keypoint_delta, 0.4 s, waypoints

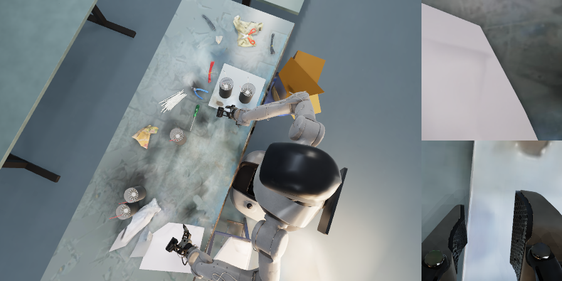R 109 1406 442, -38 82 43, 21 -37 90, 29. L -212 1275 -360, -64 65 42, 55 0 84, 120. Camera 1424, -1 99 16, 100 1 0

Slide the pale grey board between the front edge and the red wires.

R507499520505498512504499502 L500500500503500504498500496
